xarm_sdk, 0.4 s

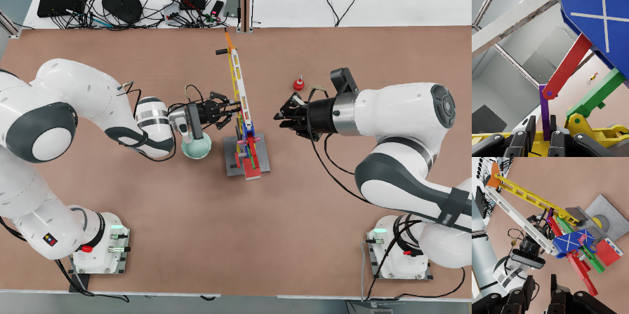R 235 -86 429, 33 61 -72, -44 -57 -69, 26. L 407 32 223, 22 -98 1, -68 -16 -71, 21. Camera -124 9 1060, 38 3 -93, 2 -100 -3
right.set_servo_cartesian([235.2, -86.1, 429.1, -136.2, 4.6, -33.4])
right.set_gripper_position(244)
left.set_servo_cartesian([407.5, 32.2, 222.6, -89.3, -44.5, -167.7])
left.set_gripper_position(199)

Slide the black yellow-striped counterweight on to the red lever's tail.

right.set_servo_cartesian([235.1, -86.3, 429.2, -136.2, 4.6, -33.4])
right.set_gripper_position(247)
left.set_servo_cartesian([404.0, 65.1, 225.3, -89.7, -43.6, -167.7])
left.set_gripper_position(200)
